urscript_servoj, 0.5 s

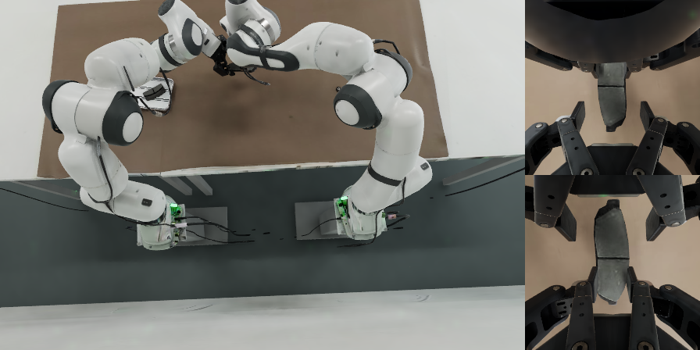R joints 23 27 19 -93 -10 119 -38, 523 23 94, 0 0 -100, 99 -12 0, 34. L joints -20 13 -9 -118 -38 134 98, 528 73 90, -5 -50 -87, -99 11 -1, 71. Camera -177 -17 1162, 24 0 -97, -5 -100 -1
servoj([0.3946, 0.4798, 0.3307, -1.6147, -0.1779, 2.0730, -0.6636]) # right
rq_move(155) # right
servoj([-0.3410, 0.2250, -0.1580, -2.0577, -0.6710, 2.3469, 1.7163]) # left
rq_move(48) # left

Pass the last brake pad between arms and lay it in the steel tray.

rq_move(255) # right
servoj([-0.3375, 0.2250, -0.1592, -2.0568, -0.6737, 2.3357, 1.7179]) # left
rq_move(163) # left
